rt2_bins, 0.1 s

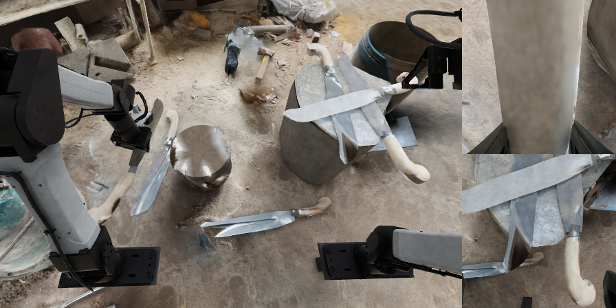R 275 -347 554, 45 1 -89, 0 -100 -1, 98. L 354 318 194, 5 1 -100, -19 -98 -2, 45. Camera -23 45 820, 49 -4 -87, -3 -100 3

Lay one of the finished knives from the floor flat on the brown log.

0 128 128 128 128 128 128 0 126 116 131 127 127 119 255
